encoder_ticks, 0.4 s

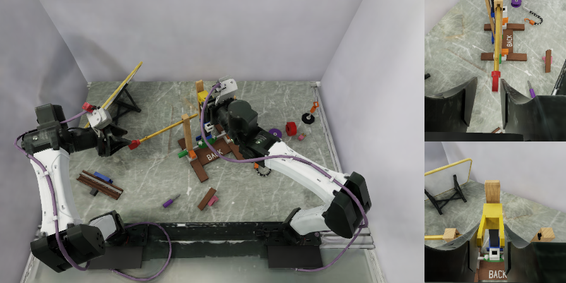R joints 46 79 65 9 18 2, 348 -13 329, 88 47 -8, 48 -88 0, 30. L joints 21 64 72 -74 68 66, 233 241 302, 49 -81 -32, -86 -50 -5, 35. Camera -180 -11 963, 51 -2 -86, -1 -100 1
2577,2942,2785,2147,2251,2072,30,2286,2771,2872,1209,2827,2799,35

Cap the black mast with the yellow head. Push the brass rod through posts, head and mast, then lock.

2571,2946,2778,2153,2242,2071,0,2286,2771,2869,1182,2856,2814,36
